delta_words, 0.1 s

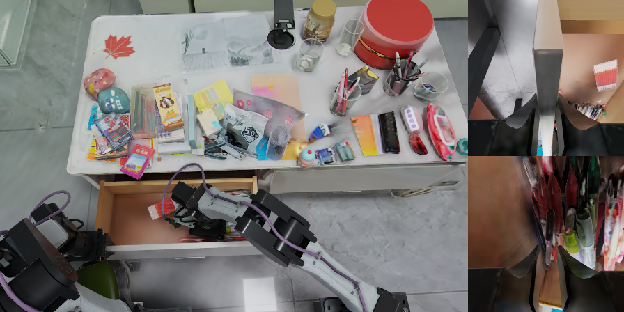R -42 1039 173, -3 98 -20, 15 21 97, 18. L -352 967 122, 0 100 2, -3 -2 100, 17. Camera 1362, 0 92 39, 100 0 0

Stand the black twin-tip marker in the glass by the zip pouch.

R right 1 down 16 near 3 tipaway 0 open 1 L right 1 near 6 tipnear 1 tipright 1 close 17
